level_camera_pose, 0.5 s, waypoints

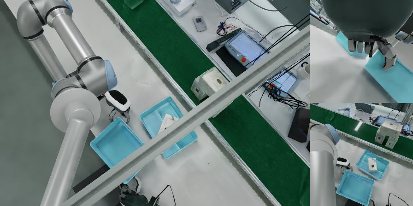R -152 1418 -66, -22 -4 97, -97 -3 -22, 66, tips 33 71 198, 39 154 204, 32 113 125, 3 132 142, -23 143 118. L -210 1431 277, -4 38 -92, 99 15 2, 69, tips -24 74 200, -29 156 206, -19 114 124, -3 124 104, 16 127 84. Camera 1516, 0 96 27, 100 0 0
R462854233478496597403497478066t500500500i500500500m500500500r500500500l500500500 L447858319496538408599515502069t500500500i500500500m500500500r500500500l500500500

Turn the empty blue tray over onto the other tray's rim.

R462852234479494598402502479042i500501500 L449853320496540409599511501042
